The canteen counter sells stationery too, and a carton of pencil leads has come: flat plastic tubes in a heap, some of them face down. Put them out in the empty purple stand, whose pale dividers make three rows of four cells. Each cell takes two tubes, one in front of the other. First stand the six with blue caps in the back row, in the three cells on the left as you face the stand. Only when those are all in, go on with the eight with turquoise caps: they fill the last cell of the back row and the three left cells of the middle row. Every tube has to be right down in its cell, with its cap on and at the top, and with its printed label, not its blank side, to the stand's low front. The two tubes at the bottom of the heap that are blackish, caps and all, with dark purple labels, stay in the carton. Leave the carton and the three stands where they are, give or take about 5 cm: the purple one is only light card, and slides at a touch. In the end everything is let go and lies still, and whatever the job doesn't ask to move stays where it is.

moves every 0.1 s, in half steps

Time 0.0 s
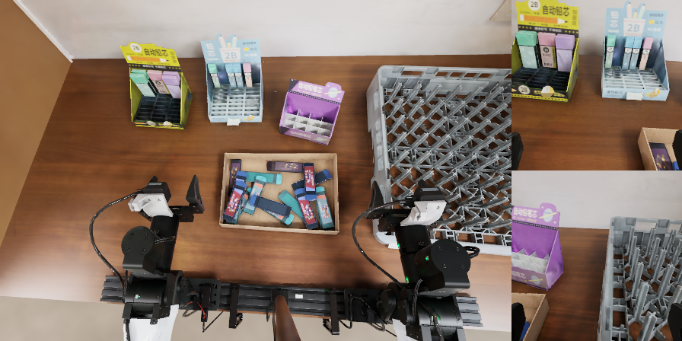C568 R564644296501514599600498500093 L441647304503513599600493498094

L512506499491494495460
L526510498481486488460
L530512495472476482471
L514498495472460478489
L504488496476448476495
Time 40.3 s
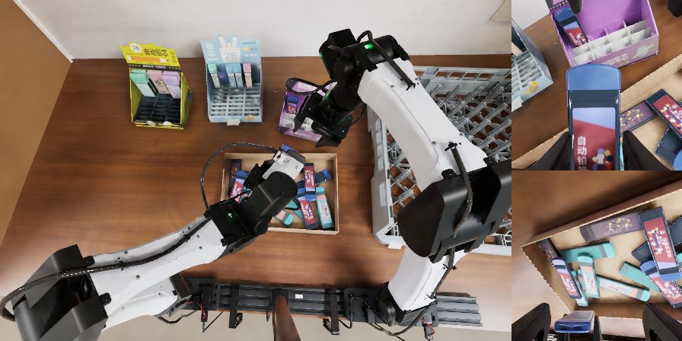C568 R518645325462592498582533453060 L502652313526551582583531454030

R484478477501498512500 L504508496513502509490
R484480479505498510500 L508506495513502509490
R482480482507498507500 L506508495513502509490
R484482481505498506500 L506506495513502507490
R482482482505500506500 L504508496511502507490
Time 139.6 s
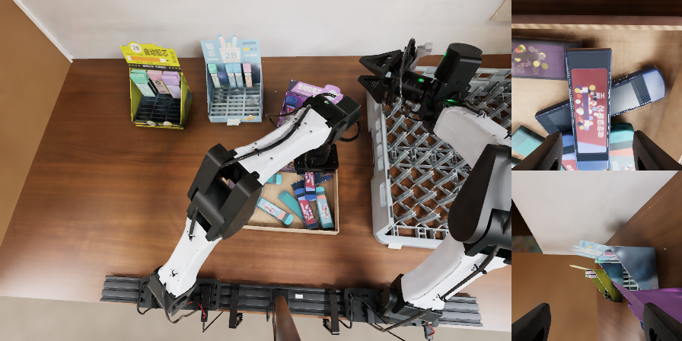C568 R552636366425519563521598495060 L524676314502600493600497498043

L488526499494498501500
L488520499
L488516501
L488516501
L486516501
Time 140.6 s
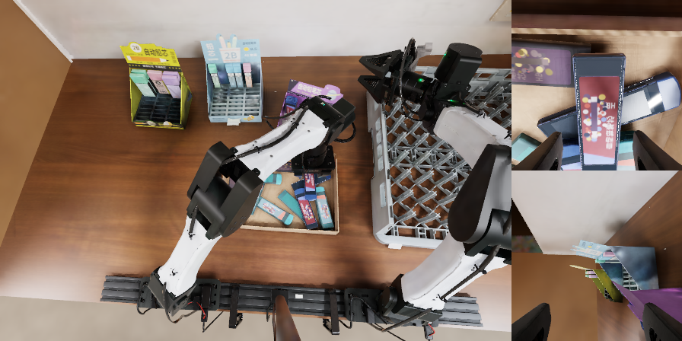C568 R552636366425519563521598495060 L522679314502600490600498499043

hold
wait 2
L502506500502500502500
L506510499504502504500
L506512497505502506500
L504516498503502506500
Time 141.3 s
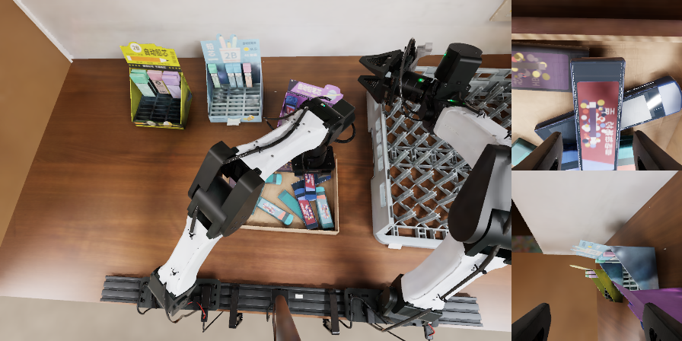C568 R552636366425519563521598495060 L522680314502600491600498499043

L504518500503500506500
L504512500
L504512500
L504512500502500502500
L502510498
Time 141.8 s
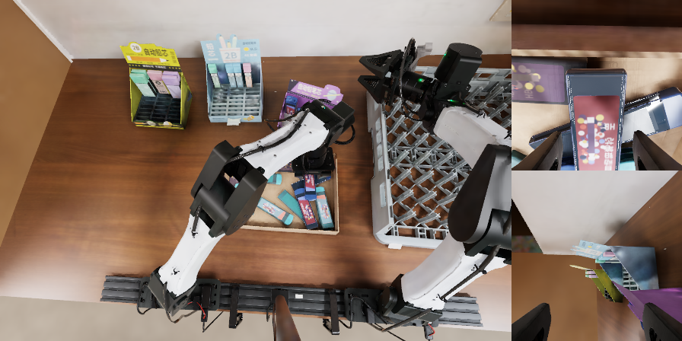C568 R552636366425519563521598495060 L523683315502600490600498499043

L502506496
L502502496
L502500496
L502498496
L502500496
L502498498
L502498498
hold
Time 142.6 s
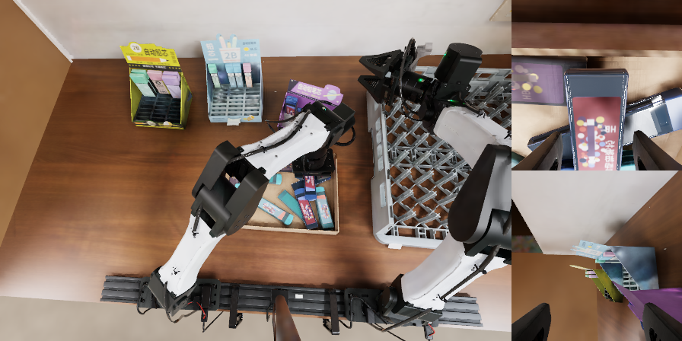C568 R552636366425519563521598495060 L523683314501600491600499499043

hold
hold
hold
hold
R496500498 L502500502500500500479
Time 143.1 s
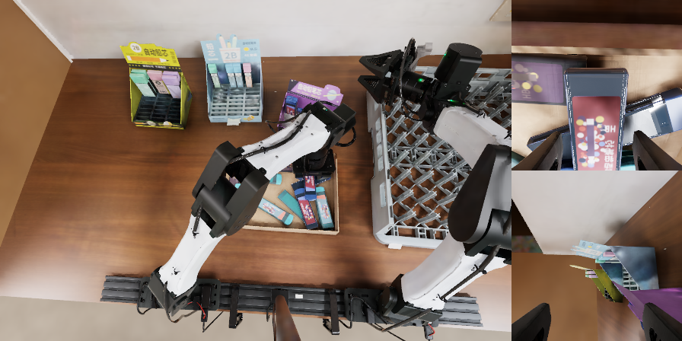C568 R552636366425519563521598495060 L523683314500600491600500499038

R490500497500496500500 L502500502500500500479
R488498495 L502498502500500500490
R487496493 L502498502500500498493
R483498491502496500500 L502478504502500498493
R479502490500494500500 L502460504502500498493
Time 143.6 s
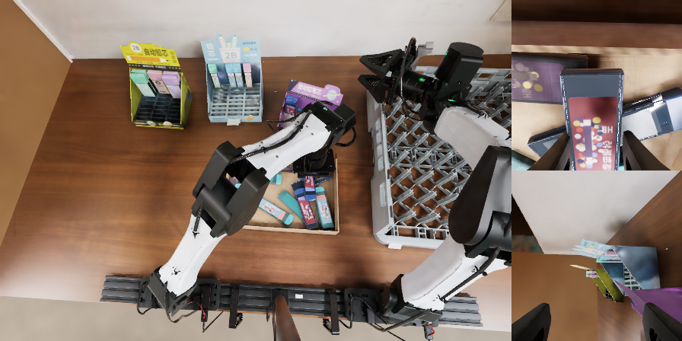C568 R552635365425519563521598496060 L523683314500600490600500499030

R473506488500492500500 L495440509
R469506489500492500500 L487426513503504494490
R465504485500490500500 L479438512509492491490
R463502485500490500500 L475448510517482484490
R460498484500490498500 L469446513526472480490
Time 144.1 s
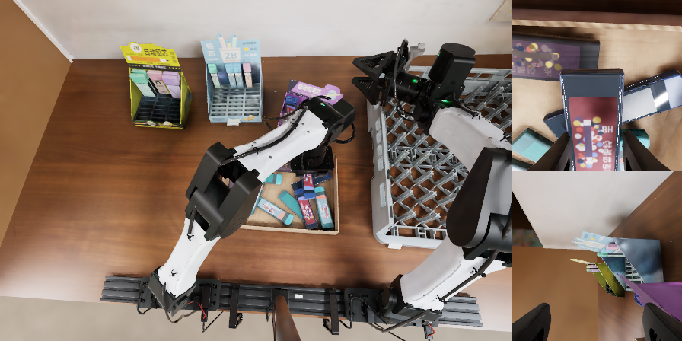C568 R548635364423519561521598496061 L521677314502600493600498502030

R458500482500488498500 L465442515530464477490
R456502480502488498500 L465444515532462477490
R454502480502486498500 L463450513530460475490
R450504478502486498500 L461456512528458475490
R448504477502486498500 L457460512528458475490
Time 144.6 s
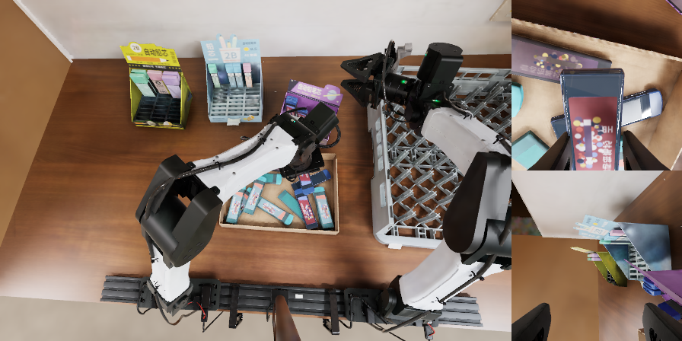C568 R540634361419520556522598496061 L517672316518597516595479521030

R447504475502484498500 L455464512528458475490
R448504477502484498500 L451466513528458475490
R450508476502486498500 L447466513528456475490
R447510475502484498500 L445468515528456477490
R449510474502484498500 L445468515530456477490
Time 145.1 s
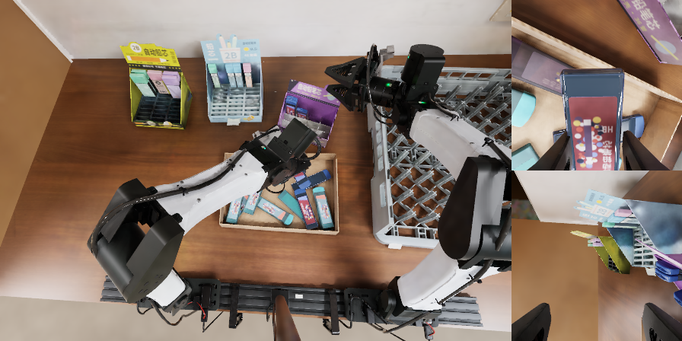C568 R531634358416521550523597498061 L511669319527588540583458537030

R450510476502484498500 L445470515530456477490
R449514474502484498500 L443472513530456477490
R449514472502484498500 L443472515530456475490
R449518472502484498500 L443474513530458475490
R449516474502484500500 L441474513530458477490
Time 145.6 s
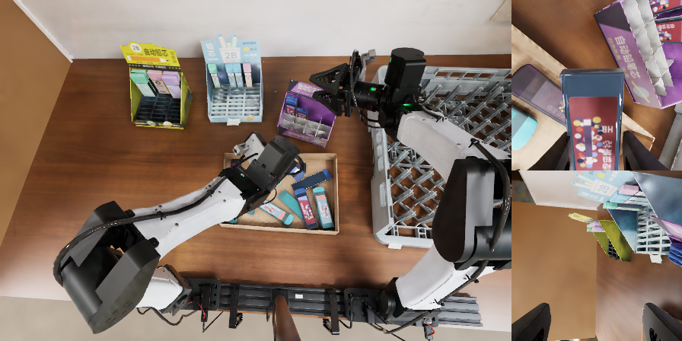C568 R522636354412522543524597500061 L504666321528573563563437545030

R451518474502484500500 L441474511528456477490
R452520476502484498500 L443472513530456477490
R452526476500484498500 L445472513530456475490
R452530476500484498500 L445472511530458475490
R452536476500484498500 L447472509530458477490
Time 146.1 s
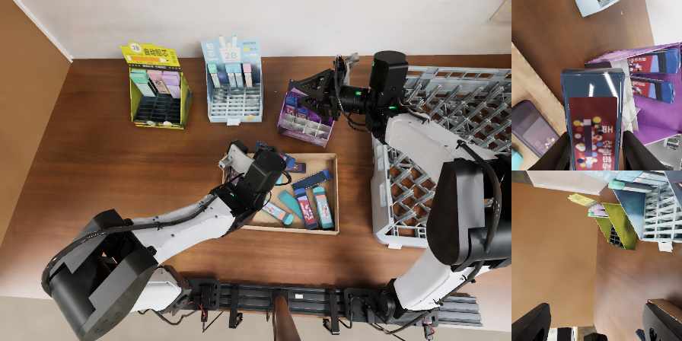C568 R514637351410522537525597503061 L496664325520555582539419545030

R454540478498484498500 L449472509530458477490
R454544478498484498500 L449472511530458477490
R454550480496484498500 L447478509528458477490
R452556480496484498500 L446488507526458480490
R452562480494484499500 L446492505524458482490
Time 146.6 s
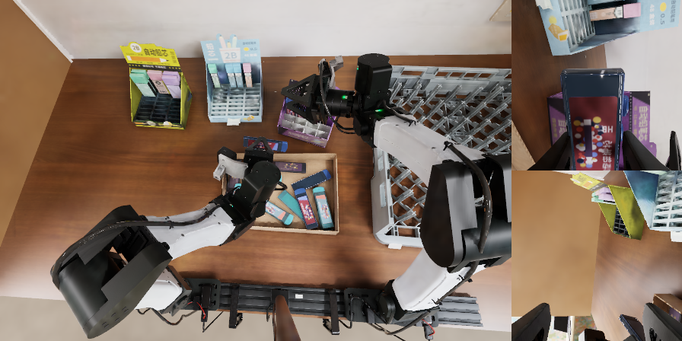C568 R506637347407521531525597508061 L490657329506533594513406532030

R454566480492486497500 L446492507524458482490
R458566480490486497500 L446488507526458482490
R462560483492488497500 L446488507526458482490
R465560485492492499500 L448488505524458482490
R469556487494494499500 L450490503523460484504
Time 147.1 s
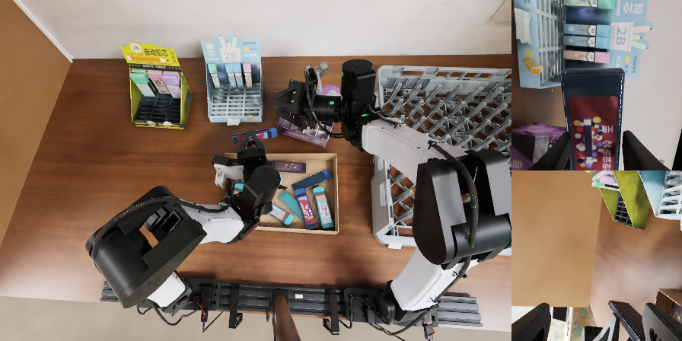C568 R499640344406521525524597510061 L483655332485515598491401513030

R473558488490496497500 L458484504521464484490
R477558492488498497500 L466482505517470486493
R484556497488498497500 L478480504513480489493
R486556497488500497500 L480478506513482489493
R488556497488500495500 L480478506515482489490
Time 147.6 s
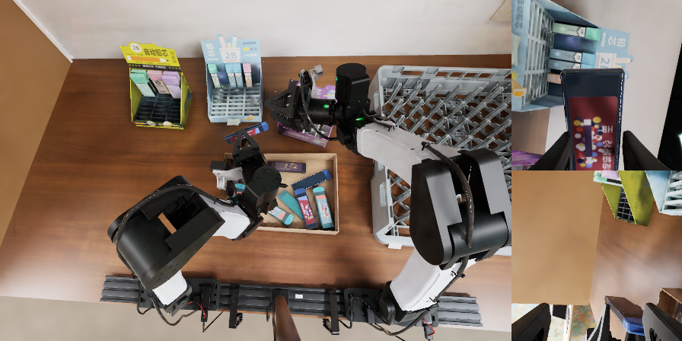C568 R497641343405520525524597511061 L479653333471507595482402502030

R486554495488498495500 L481478510517480488490
R486552495488498497500 L479480510515480489490
R488550497488498497500 L482486506508484495490
R490552497488500497500 L486486501504490498490
R490552499490500497500 L488488501504494500490
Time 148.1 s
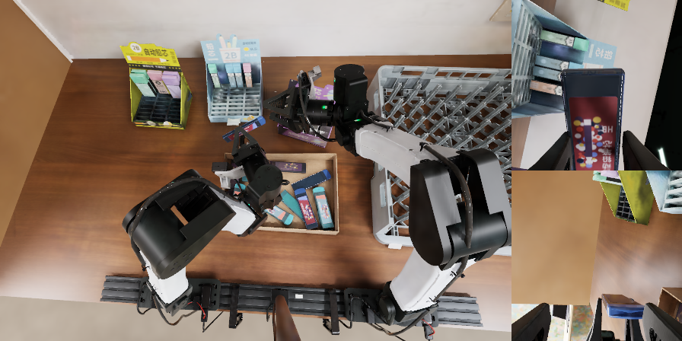C568 R496641343405521525524597510061 L478652334463502593477403493030

R490552499490498497500 L490488501
R490550499489498495500 L492490503
R492542499490498497500 L494490503
R496522498 L494490503
R500508500 L494490503
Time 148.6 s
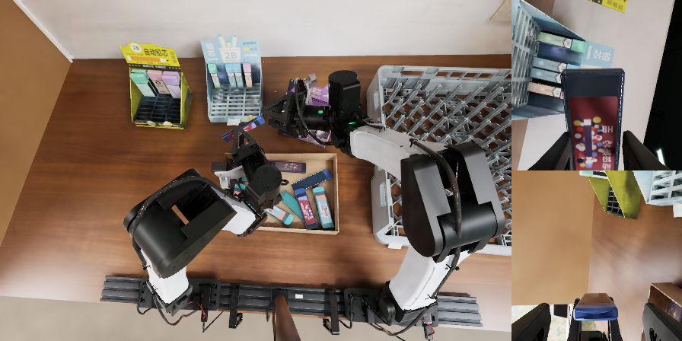C568 R495647342405523523525597505061 L477651334462502593477403492030

R500502500 L496492502
L498494500
L500494500
L500494500
L500496500
L500496500500500498504
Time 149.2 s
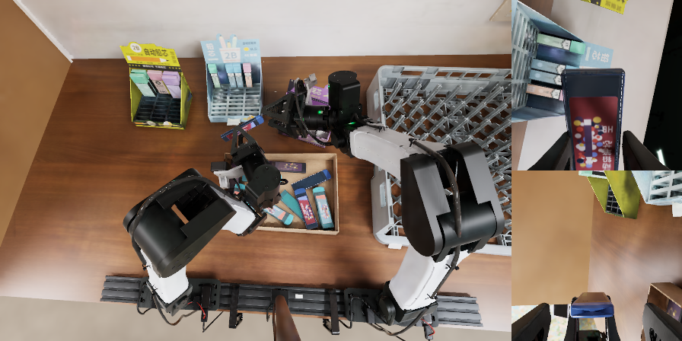C568 R495647342405523523525597505061 L477651335462501592478403492030

L500496500
L500496500500500498490
L500496500
hold
hold
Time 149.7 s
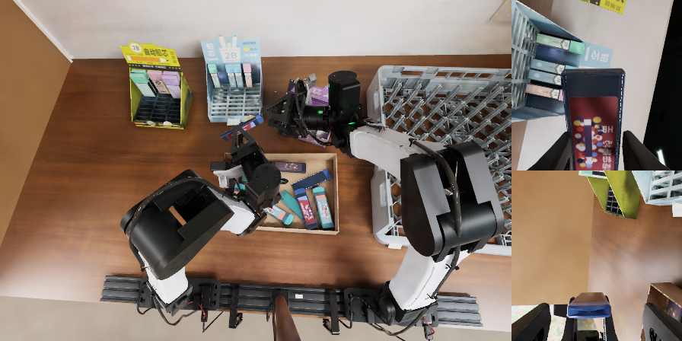C568 R495647342405523523525597505061 L477651335462502592477403492030

hold
hold
R492500497502502502500
R483500493
R485506491
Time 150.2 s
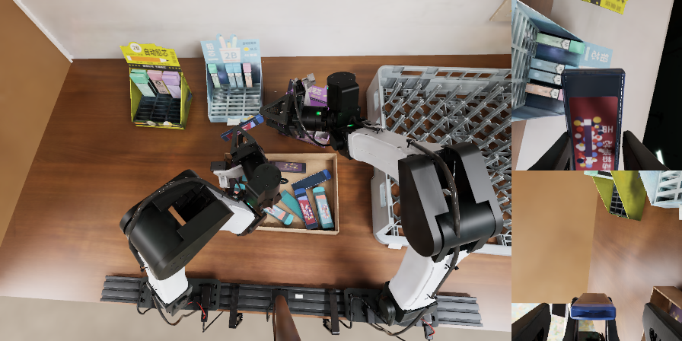C568 R493647342405522523524597509061 L477651335462502592477403492030

R485508493494504501500
R488508497494504501500
R486508497494504501500
R486510497494504501500
R490510499494504499500
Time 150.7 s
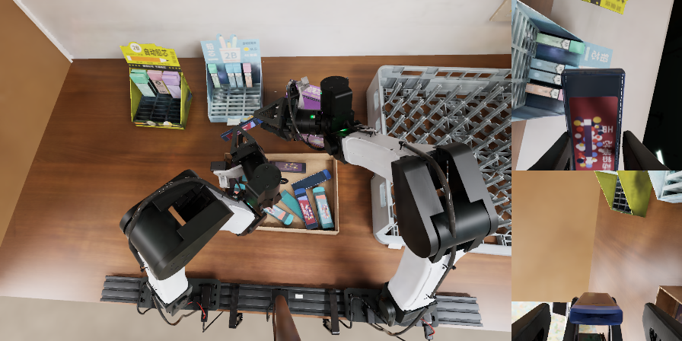C568 R490647340405521522523597510061 L477651335462502592477403492030

R496504502494504499500
R500498504496504500500
R500498504
R500498504
R500498504
R500498504
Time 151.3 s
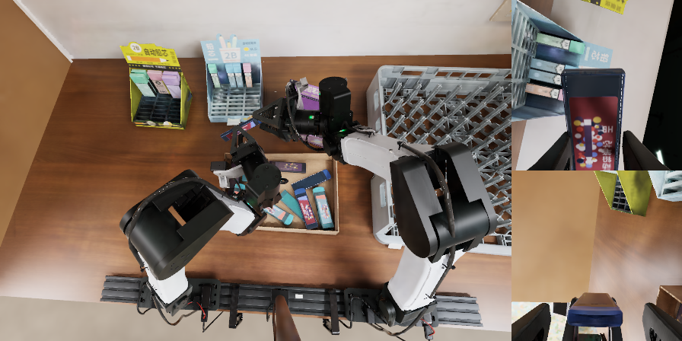C568 R490648340405521522523597509061 L477651335462502592477403492030

R500498504
hold
hold
hold
hold
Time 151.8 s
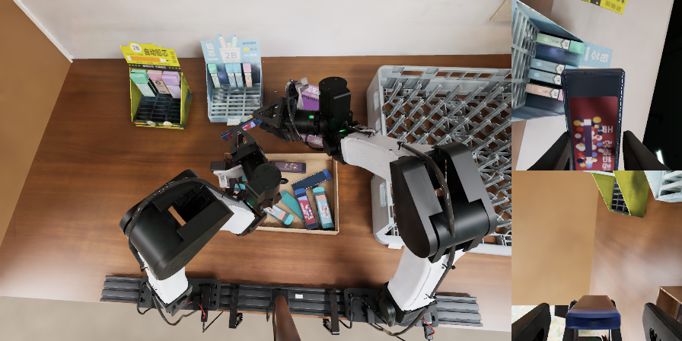C568 R490648341405521523523597507061 L477651335462502592477403492030

hold
R500498500502500500461
R500498500502500500461
R500498500502500500482
R502500500500500500492
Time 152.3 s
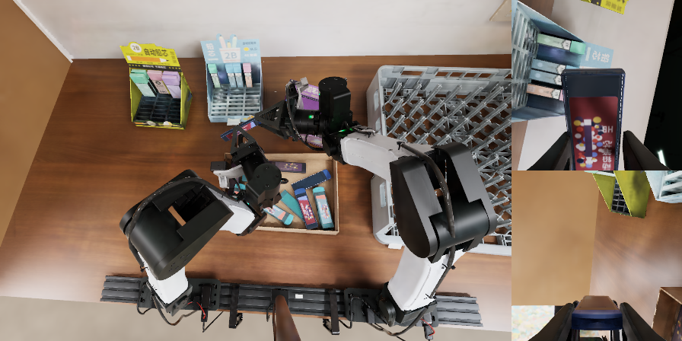C568 R489648341405521524523597507030 L477651335462502592477403493030

R502498500500500500492
R502500500500500500492
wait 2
L500498500502500500524
L500498500502500500524
L500502500500500502515
L500506500
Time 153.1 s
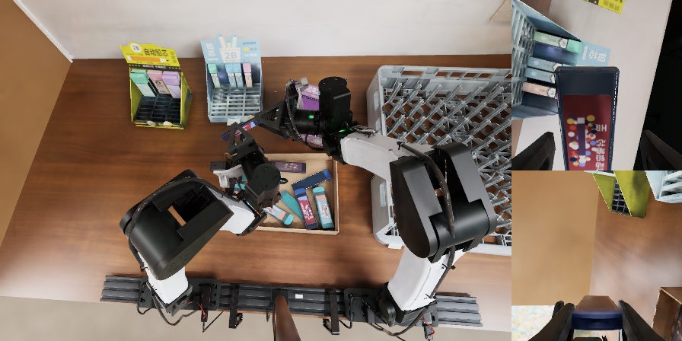C568 R489648341405521524523597507030 L477650335462501592476403491053

L500506500
L500506500
R509498509 L503508484
R518494520 L505508467
R524480526505504493490 L510516455494502505491
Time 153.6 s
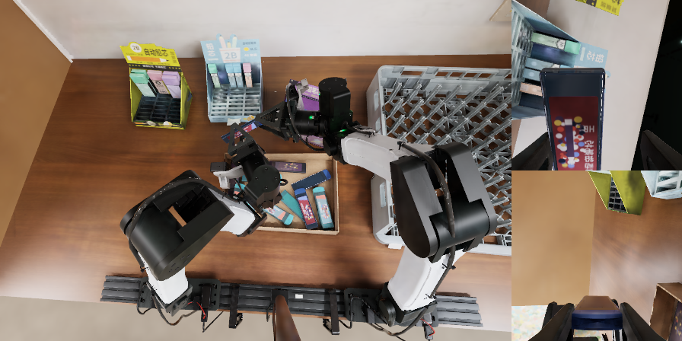C568 R490649340405523522524597504030 L477650333461501592476403491051

R533462535511508491490 L515520444491506507491
R529452535518514478490 L513516449483512512495
R525442530523520470490 L512510453479520516500
R518424524531520465490 L514508461477526516500
R520414524535522463490 L523514466473532516500
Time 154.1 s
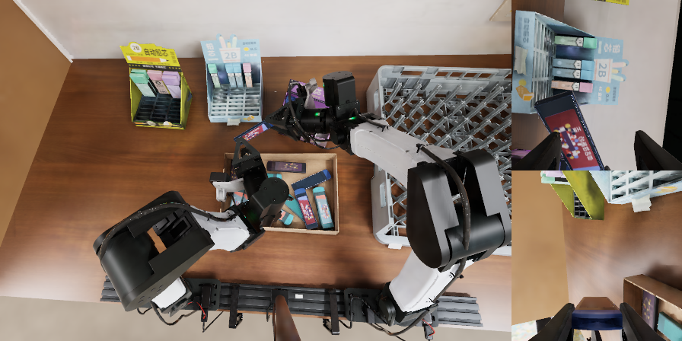C568 R497651341414543528543590494030 L479652325469510594492401508045

R518420520532522459490 L527520467472534519500
R518430518530522457490 L527520467472534519500
R520432520528524457490 L525522468472534519500
R524432520526524457490 L525524466470532521500
R526428520526526457490 L525526464470534523500
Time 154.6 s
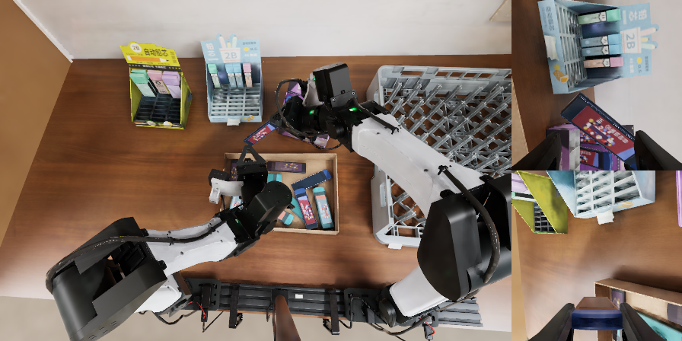C568 R501648339435566538568573491030 L482655320483526595512405528045

R526426520526526457490 L527526463470534523500
R526424518526526457490 L529522463468534523500
R528424518526526457490 L531522463468534523500
R530422519526528457490 L535512467470534519500
R532422519526528457490 L537510468470536519500
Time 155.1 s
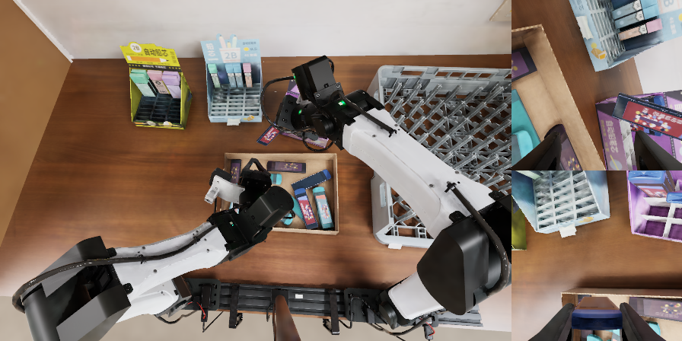C568 R505644337463580547586548484030 L484660313493545589537418544045

R532422517526528457490 L537510466470536521500
R534426517524530458490 L537512466470536521500
R534430517522532458490 L535514465470534521500
R532440519520532458490 L533512465470534523500
R530456521518534458490 L533512463468534523500
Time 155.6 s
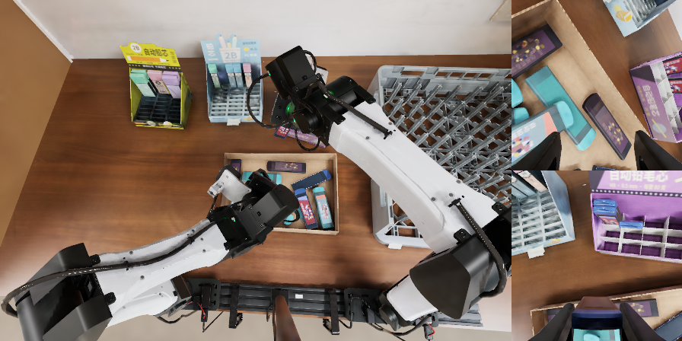C568 R510635336494583555595522476030 L487663307499563577559438551045

R530468521516534456490 L533512463468534523500
R528472526517530462490 L533516463468536523500
R527470532519526470490 L531522463468536525500
R526478540516520482490 L528526459466536527500
R524488548515514491490 L528526459464534527500
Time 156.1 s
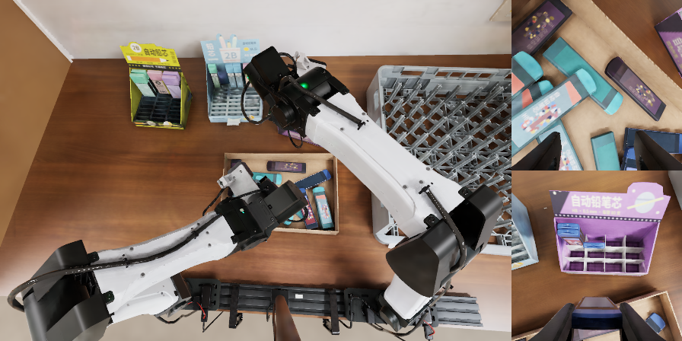C568 R515634338519580557594503466030 L491665301500578562578461549045

R518492539512510495490 L528524459464534527500
R513490529510508497490 L526524459466534525500
R508488521508506497490 L525522462468532525500
R504488518508504497490 L521520464472528523500
R504488518508504497490 L521518468476524518500
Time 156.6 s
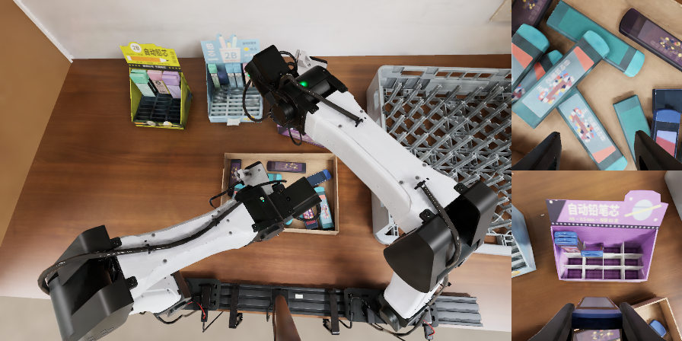C568 R516634340520579558593502464030 L494668295496589546591484539045

R504488518508504497490 L514516477483518512500
R503488516506504499490 L512514479483516512500
R503490512 L510514475483516514500
R503492506 L512516475481516516500
L512516473481518516500
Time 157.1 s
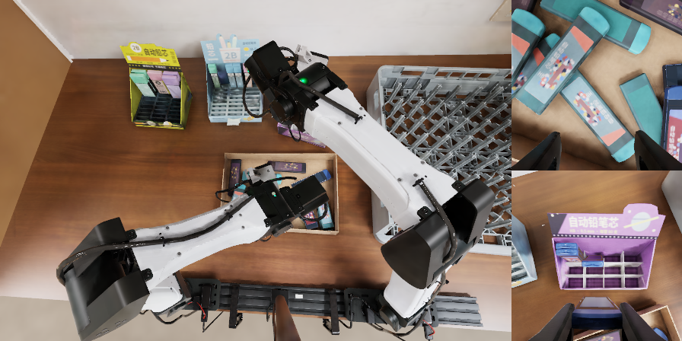C568 R516633342522577560593503463030 L496669292492593537595495531045

L510514479485512511500
L507510483491508507500
L505508488494506505500
L503508488496504504500
L501508488496504504500
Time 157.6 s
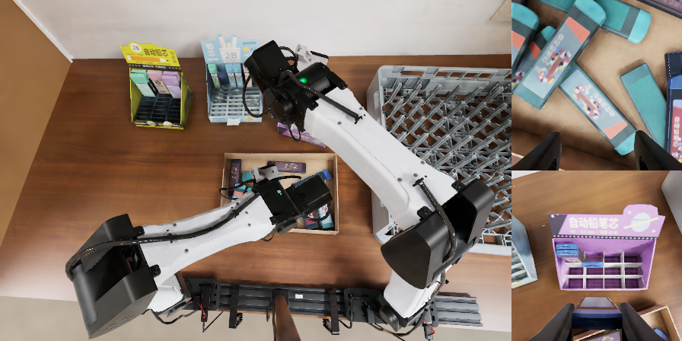C568 R516632342522577560593503463030 L497670291492594534596498528045

L501508490496502504500
L499508492
L502504496
hold
hold
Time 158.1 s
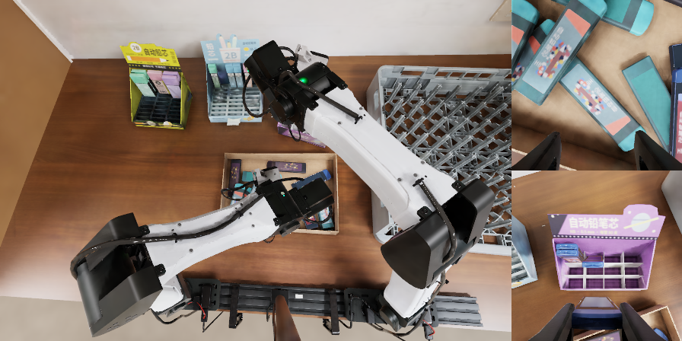C568 R516632342522577560593503463030 L497670290490594533596501526045

hold
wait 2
R503512512
R506522522
R512538539498500498490
R514552547496498496490
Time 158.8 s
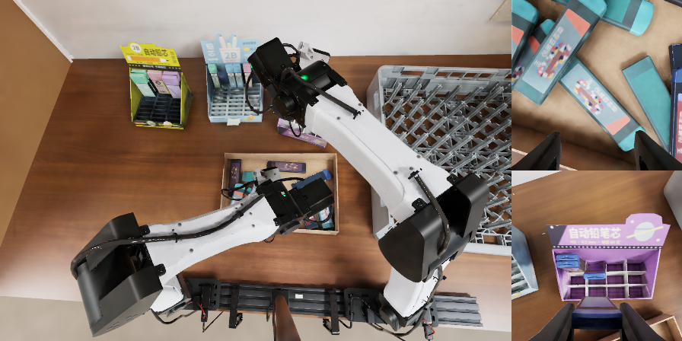C568 R518635347523576561592504461030 L497670290490594533596501526045

R513558549494496497490
R510552543494494497490
R507540533496494498490
R502524524498494500490
R502518520500494500490
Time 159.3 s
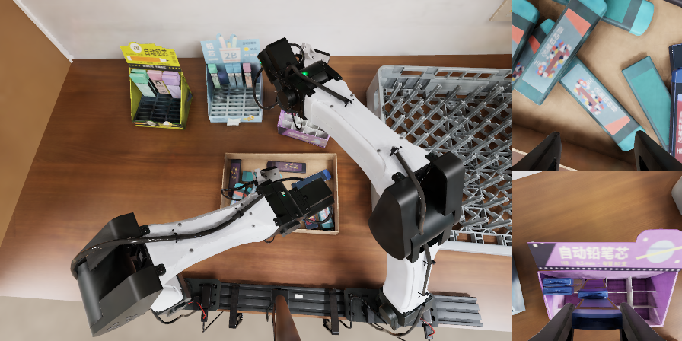C568 R520644355524577560592502461030 L497670290490594533596501527045

R502518518
R501520516
R503524512496496498490
R501522512
R501518512
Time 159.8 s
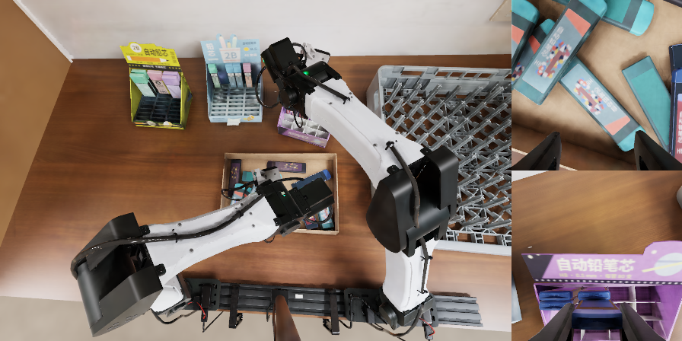C568 R521647358524577560592502461030 L497670290490594533596501527045

R501514512
R499512510
R499510506
R496506504
R496502504
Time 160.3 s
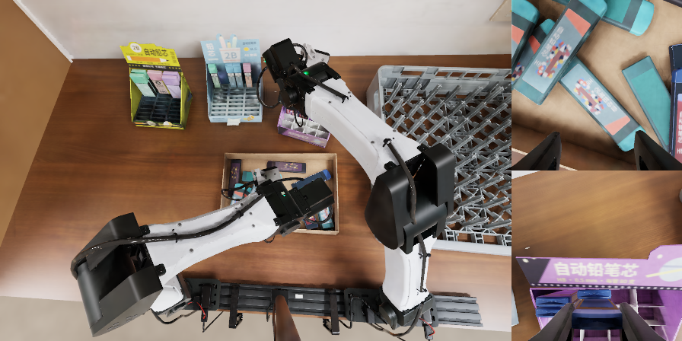C568 R522649359524577559592502461030 L497670290490594533596501527045

R498500504
R498500504
R498500504
hold
hold
hold
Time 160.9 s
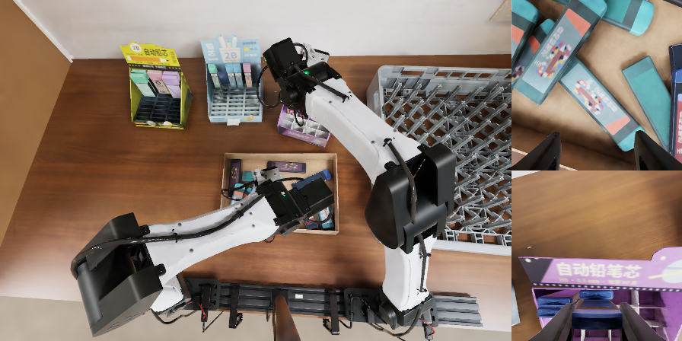C568 R521649360522577559593502463030 L497670290490594533596501527045

hold
hold
R500506500
R500512500498500498490
R500512498
R502510498
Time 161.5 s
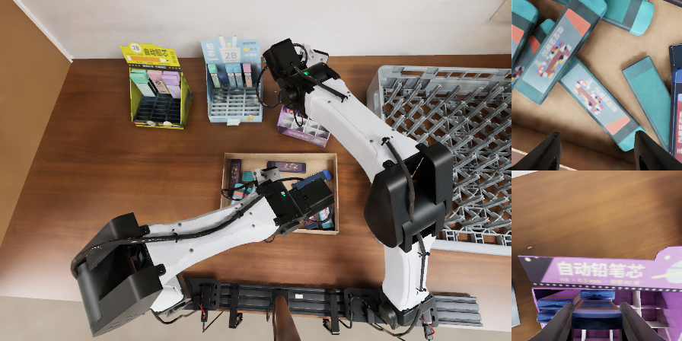C568 R521650360522577559593502463030 L497670290490594533596501527045

R502504498
hold
hold
R500500496
R500500496
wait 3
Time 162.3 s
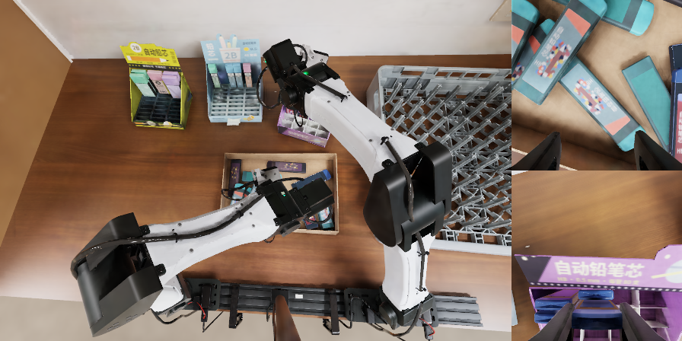C568 R521651360523578559593501462030 L497670290490594533596501527045

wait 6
R502498500502502502490
R502498500502504504490
R502506500
R500512500500504502490
R500514498
R502520498496502498490
R502526498494500497490
R502526498494500497490
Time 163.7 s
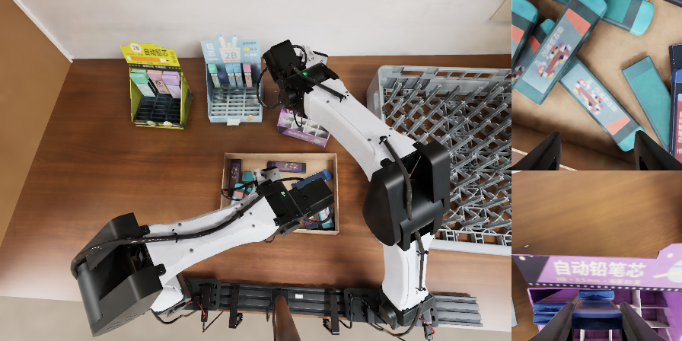C568 R521652360523578558593501462030 L497670290490594533596501527045

R502518498
R500510500
R500506500
R500506500
R500506500
R500506500
R500504500
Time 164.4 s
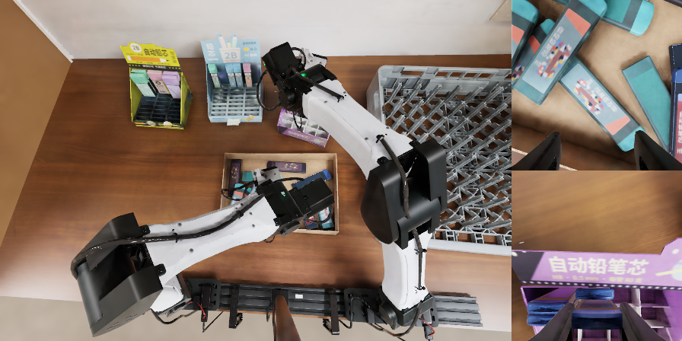C568 R521654360524579557593500462030 L497670290490594533596501527045

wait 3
R500506500
R500510500
R500516500498500498490
R500520500
R500522502
R502518504
R503516506
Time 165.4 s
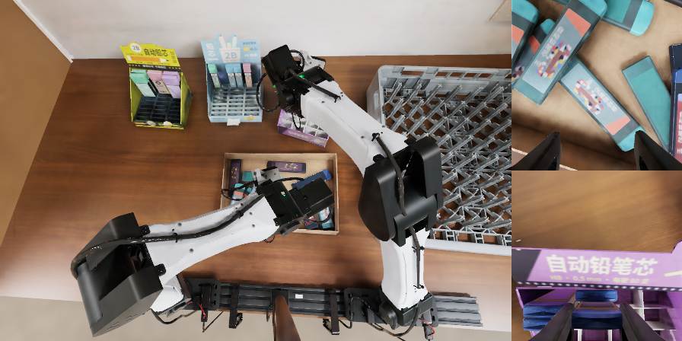C568 R521656361524579557593499462030 L497670290490594533596501527045

R503518506
R502516504
R504514502
R504508502
R504506502
